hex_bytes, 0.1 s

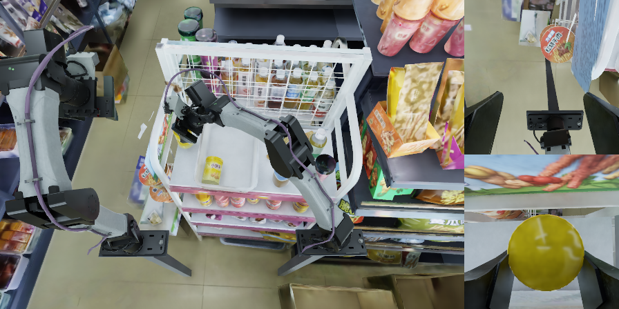R -185 804 531, -75 65 9, 13 1 99, 62. L -366 567 431, 0 88 48, 100 1 -1, 87. Camera 898, -1 88 48, 100 2 0

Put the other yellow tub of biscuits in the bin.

86A7E473C804812826525800800800800800800000
